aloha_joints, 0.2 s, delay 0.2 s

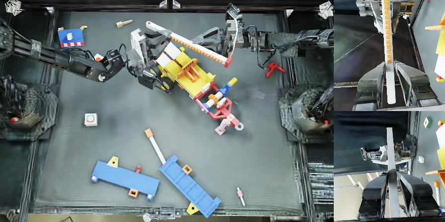R joints -39 -6 54 -47 -58 124, 134 -73 230, 0 100 -2, -7 -2 -100, 14. L joints 8 3 43 -31 -50 107, 160 4 228, 51 -86 -2, -7 -2 -100, 16. Camera -362 5 993, 35 0 -93, 1 -100 0
[0.146, 0.052, 0.742, -0.534, -0.881, 1.872, 0.27, -0.685, -0.110, 0.946, -0.827, -1.013, 2.160, 0.23]

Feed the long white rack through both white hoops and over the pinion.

[0.141, 0.054, 0.741, -0.538, -0.883, 1.875, 0.46, -0.683, -0.112, 0.949, -0.825, -1.018, 2.158, 0.00]
